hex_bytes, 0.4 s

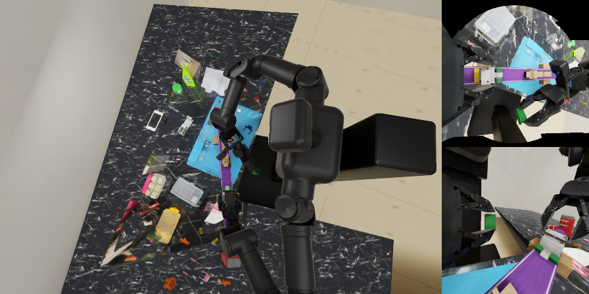R 178 1162 96, 58 30 -75, -37 92 8, 52. L 38 1152 -32, -4 87 50, 100 0 7, 62. Camera 1259, 0 98 19, 100 0 0

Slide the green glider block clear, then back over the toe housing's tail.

98974F7EF5D57CC5349647FE8008048008008006CC
